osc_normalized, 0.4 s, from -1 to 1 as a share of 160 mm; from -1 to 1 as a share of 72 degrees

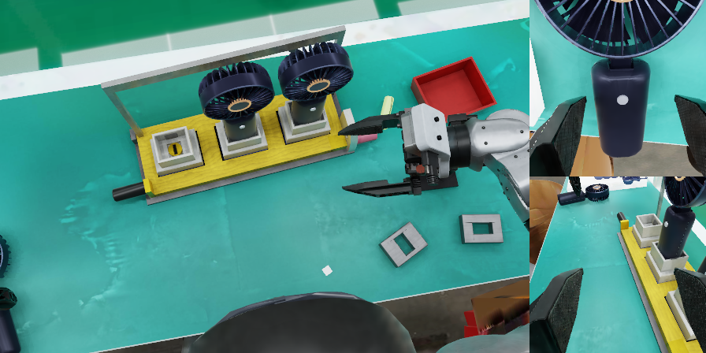R 244 -112 158, 13 95 -27, 99 -14 -2, 63. L 160 379 41, -2 -7 -100, 20 -98 6, 63. Camera 98 16 731, 24 -4 -97, -17 -99 0

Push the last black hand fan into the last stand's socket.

[0.000, 0.000, 0.000, 0.000, 0.000, 0.000, -0.57, -0.004, -0.004, -0.110, 0.002, 0.000, 0.000, -0.55]
